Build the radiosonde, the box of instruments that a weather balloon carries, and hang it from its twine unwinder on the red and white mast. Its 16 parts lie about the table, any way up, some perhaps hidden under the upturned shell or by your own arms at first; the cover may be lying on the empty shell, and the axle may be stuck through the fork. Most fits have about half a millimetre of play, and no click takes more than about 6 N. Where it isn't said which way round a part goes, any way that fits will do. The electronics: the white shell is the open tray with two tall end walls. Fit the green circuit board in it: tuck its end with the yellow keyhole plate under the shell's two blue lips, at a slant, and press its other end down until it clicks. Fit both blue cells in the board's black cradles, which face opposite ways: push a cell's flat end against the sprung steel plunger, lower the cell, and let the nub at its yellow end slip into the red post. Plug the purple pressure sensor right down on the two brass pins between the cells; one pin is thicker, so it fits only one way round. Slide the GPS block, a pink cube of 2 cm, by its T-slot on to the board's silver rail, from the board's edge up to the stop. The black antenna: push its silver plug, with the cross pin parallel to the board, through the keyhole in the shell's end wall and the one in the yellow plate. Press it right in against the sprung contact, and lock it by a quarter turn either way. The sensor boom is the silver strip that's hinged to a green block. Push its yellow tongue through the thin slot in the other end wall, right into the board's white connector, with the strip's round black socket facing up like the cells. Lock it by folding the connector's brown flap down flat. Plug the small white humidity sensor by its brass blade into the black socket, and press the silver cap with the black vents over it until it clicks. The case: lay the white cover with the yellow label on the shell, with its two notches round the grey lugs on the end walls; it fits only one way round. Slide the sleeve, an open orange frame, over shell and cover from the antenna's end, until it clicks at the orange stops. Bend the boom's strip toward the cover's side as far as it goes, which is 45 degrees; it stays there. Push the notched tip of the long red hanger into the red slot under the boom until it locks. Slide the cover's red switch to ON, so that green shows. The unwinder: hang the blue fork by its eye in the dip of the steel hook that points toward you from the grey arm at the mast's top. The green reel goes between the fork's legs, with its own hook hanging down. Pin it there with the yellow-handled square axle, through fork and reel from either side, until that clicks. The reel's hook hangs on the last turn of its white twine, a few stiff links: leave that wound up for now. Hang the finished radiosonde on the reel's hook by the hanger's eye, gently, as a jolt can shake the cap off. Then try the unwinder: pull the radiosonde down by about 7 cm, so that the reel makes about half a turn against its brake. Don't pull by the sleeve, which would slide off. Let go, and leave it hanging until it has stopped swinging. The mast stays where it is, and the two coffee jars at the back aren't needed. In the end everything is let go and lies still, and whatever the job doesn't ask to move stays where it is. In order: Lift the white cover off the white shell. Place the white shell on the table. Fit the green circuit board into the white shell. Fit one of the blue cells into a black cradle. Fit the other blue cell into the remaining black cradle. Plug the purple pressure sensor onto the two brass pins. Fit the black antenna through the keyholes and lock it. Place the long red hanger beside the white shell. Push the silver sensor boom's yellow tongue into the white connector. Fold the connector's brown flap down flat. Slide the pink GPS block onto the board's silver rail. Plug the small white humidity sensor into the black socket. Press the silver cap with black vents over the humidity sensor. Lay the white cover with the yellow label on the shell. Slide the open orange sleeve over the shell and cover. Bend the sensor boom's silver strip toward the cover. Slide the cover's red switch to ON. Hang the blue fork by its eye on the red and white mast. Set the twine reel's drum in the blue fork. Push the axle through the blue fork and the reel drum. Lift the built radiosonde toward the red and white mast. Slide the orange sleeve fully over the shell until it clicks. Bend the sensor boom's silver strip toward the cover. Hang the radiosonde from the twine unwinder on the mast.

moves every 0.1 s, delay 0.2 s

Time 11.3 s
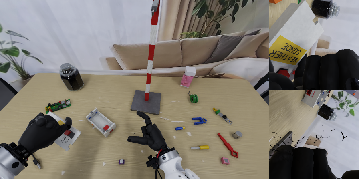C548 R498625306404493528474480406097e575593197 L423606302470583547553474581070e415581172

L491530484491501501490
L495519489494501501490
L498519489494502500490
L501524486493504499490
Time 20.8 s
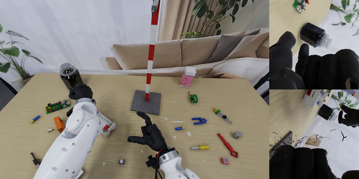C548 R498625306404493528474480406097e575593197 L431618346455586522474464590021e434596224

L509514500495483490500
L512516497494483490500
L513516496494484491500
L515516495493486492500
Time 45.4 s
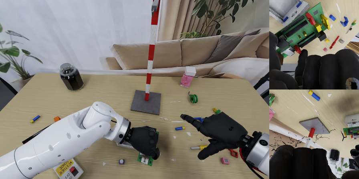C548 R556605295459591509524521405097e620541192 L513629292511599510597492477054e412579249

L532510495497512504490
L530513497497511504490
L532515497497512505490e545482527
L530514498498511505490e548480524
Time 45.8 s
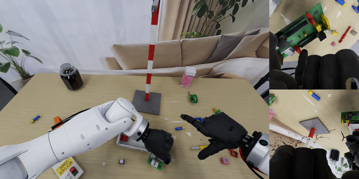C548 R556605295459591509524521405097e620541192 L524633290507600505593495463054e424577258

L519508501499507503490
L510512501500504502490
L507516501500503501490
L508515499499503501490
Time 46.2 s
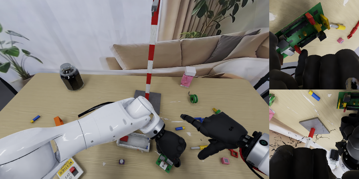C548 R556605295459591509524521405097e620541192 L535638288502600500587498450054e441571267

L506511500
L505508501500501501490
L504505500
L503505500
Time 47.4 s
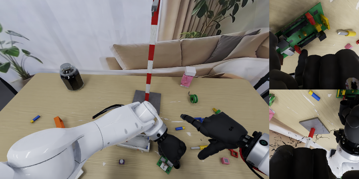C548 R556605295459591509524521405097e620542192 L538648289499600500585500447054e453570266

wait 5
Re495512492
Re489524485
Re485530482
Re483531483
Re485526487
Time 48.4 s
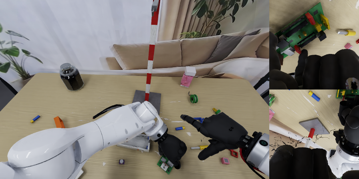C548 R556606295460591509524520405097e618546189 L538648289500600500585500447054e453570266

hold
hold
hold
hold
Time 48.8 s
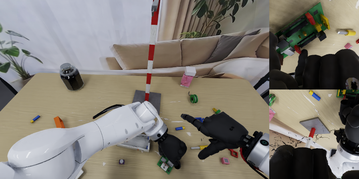C548 R556605295459591510523521405097e614551186 L538648289500600500585500447054e453570266

hold
hold
R497505490501498499476 L500500501500501500524
R494510481503497498476 L501500502500501500524
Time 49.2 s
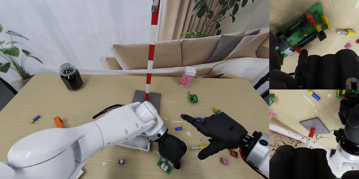C548 R556605295459591510524521405097e613553184 L538648289500600500585500447054e453570266

R498513482504500497491 L502500506500500500519
R505513489504503496500 L503499507
R507511496504504495500 L500485506500499500500
R507510501505503494500 L496470505500498500500
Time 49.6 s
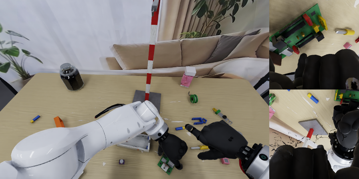C548 R556609290464592514526525407072e611553180 L540648289501600499584499446069e455570266

R504506501503502497500 L497476504
R503505503502500497500 L487484508500493498500
R503505506504499495500 L474488511498487498500
R502505505503499496500 L472490512497488498500
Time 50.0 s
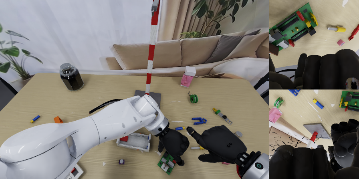C548 R558612290471593520524528407072e610554178 L539640291501600499586499449069e448569268

R499506504502498496500 L475489508497488496500
R498506506503496495500 L471489509497485496500
R498505504502497496500 L474494508498488498500
R497505504501496496500 L476492506498488497500e467502488
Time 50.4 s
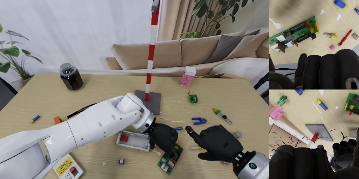C548 R559614292476594524528530409072e611554180 L530636295505600497593495463069e435573265

R496506505501494495500 L471489507497485496500e462502484
R497505504501496496500 L473494507498488498500
R495506503501495497500 L475493504497488497500
R494507504501494496500 L471490505497485497500
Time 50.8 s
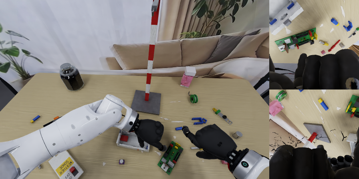C548 R557616294481595525536530412072e612555184 L517632299510599495598489484069e419575258

R496505503501495497500 L474494505498488498500e473497485
R495505502500495497500 L476492503498489497500e474495485
R494508502500493496500 L469491505497486497500
R495506502500495497500 L474494504498488498500
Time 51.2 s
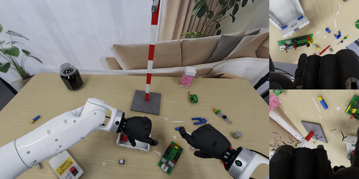C548 R555618295483596524544529415072e613555188 L508628301515599494599485502069e408576251

R495506501499495498500 L475493502498488498500
R494507501499493497500 L471490502497485496500
R496506501499495497500 L474494503498488498500
R496506500499495497500 L475493501498489498500
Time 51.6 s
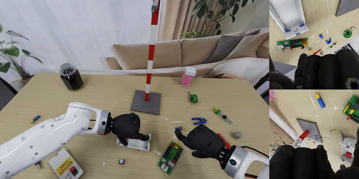C548 R553621296485596522552527419072e614556191 L497625302520598494596481521069e399575243

R495508500499493497500 L470490501497485497500
R496506500499495498500 L474494501498488498500
R496507499498495498500 L476494499498489498500
R495509498498494497500 L470490499497485496500
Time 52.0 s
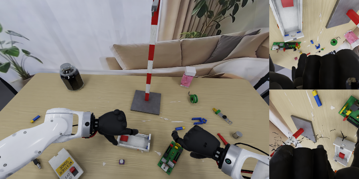C548 R551623296487597520559524423072e615557195 L486621304525597495590479539069e390572233

R497507499499495497500 L474494499498488498500
R497507499498495497500 L475495497497489498500
R496508498497493497500 L471491497497485497500
R497506498498495498500 L475494498498488499500
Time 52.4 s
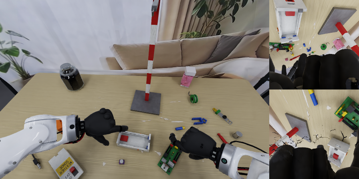C548 R549626295490598517566519427072e615558197 L477618303530595497580477555069e384567225

R497506498498496498500 L476494495497489498500
R496509496497494497500 L470491496497485497500
R497507498498495498500 L474494497498489499500
R498507497498495498500 L476494494498489498500
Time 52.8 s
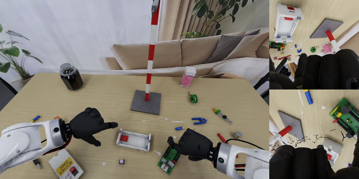C548 R548629294493599512572514432072e615559199 L466614303534594499567476570069e378559218

R498509495496494497500 L470491494497485496500
R498507497497496498500 L476495494497489498500
R498505498498496499500 L478496493498490499500
R498507496497495498500 L476493493498488498500
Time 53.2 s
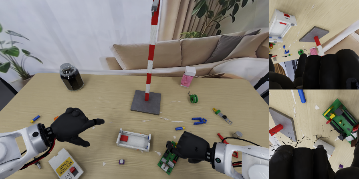C548 R547632292495600508577508437072e615560202 L455611301538593503552476582069e372546214

R499507496497496498500 L475494492497489499500
R499504498 L487498494498495500500
R499503498499498499500 L489499495499496500500
R499503498498497499500 L488497495499494499500
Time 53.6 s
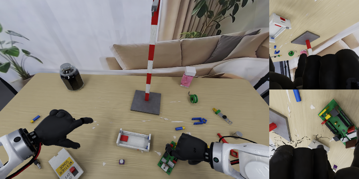C548 R547634291497600504581504441072e614561203 L447608299540592506539477589069e370532213

R499503498498497499500 L487498495499494499500
R499503499 L490499495499496499500
R499503499 L491500496499496500500
R499502498499499500500 L492499497499496500500
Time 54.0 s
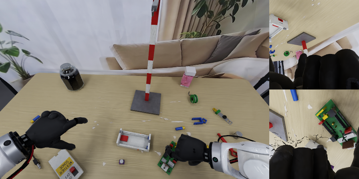C548 R546636290499600502583502444072e614561204 L443606298541591508532477592069e369525215

R499502499499498500500 L493499497499497499500
R499502499499498499500 L492499497499497499500
R500502499 L492499498499497500500
L495500499
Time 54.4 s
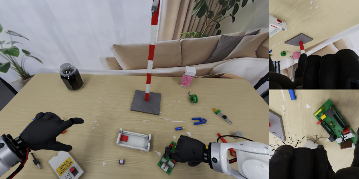C548 R546636289499600501584501445072e614561205 L440606297541591509527478594069e370520215

L498500500
hold
hold
hold
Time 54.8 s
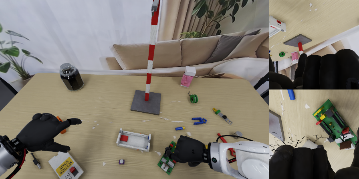C548 R546637289500600500584500446072e614562205 L439605296541591509525479595069e370518216

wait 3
R493510501
R487517502
R488514500
R492512501
R493513502
R492512501
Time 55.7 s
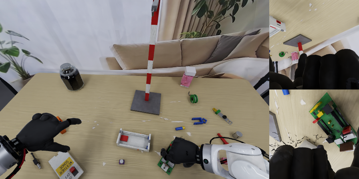C548 R542642289500600501584500446072e611567205 L439605296541591509525479594069e370518216

R494508501
R497507500499501500487
R499507499499501500487
R500508499500500500495
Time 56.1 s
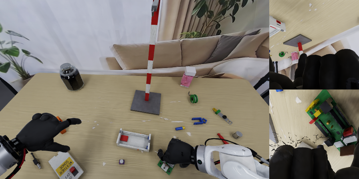C548 R540646290500600500584500445070e608570206 L439605296541591509525479595069e370518216

R498505497
R496502495
R497501495
R498501496500500500460
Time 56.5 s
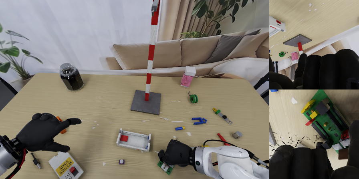C548 R539648289501600500584500445060e607571206 L439605296541591509525479595069e370518216

R499500498500500500460
R499500499500500501460
R500500499500500501460
R500500499500500500460
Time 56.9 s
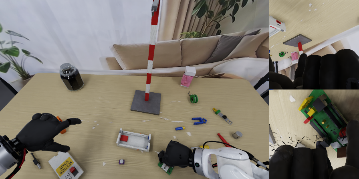C548 R539648288501600500584500445055e607571206 L439605296541591509525479595069e370518216

hold
hold
hold
hold
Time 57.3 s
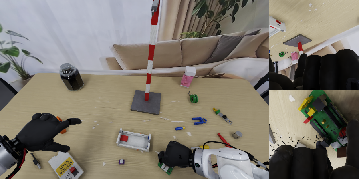C548 R539648288500600500584500445055e608571205 L439605296541591509525479595069e370518216

R500487500
R500473500
R501464505499505502490
R502463508498510503490
R501471510498514503490
R498478511498516504490
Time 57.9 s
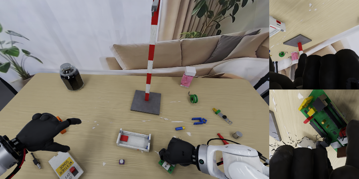C548 R539638289498600498581500441055e609569204 L439605296541591509525479595069e370518216

R493483511497517505490
R490485512497517505490
R486486512497517506490
R483486513497517506490
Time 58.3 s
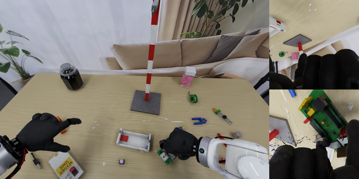C548 R538631292492600494565500424055e606572202 L439605296541591509525479595069e370518216

R479488513497517505490
R475490512497517506490
R470492511496517506490
R468494512496517506490
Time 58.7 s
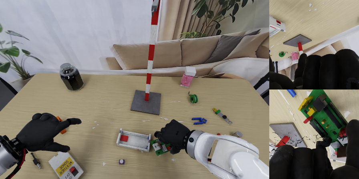C548 R533627296485599492546499411055e599580201 L439605296541591509525479595070e370518216

R463495512497516506490
R462498511496516506490
R474498506498509504490
R475500506498508503490
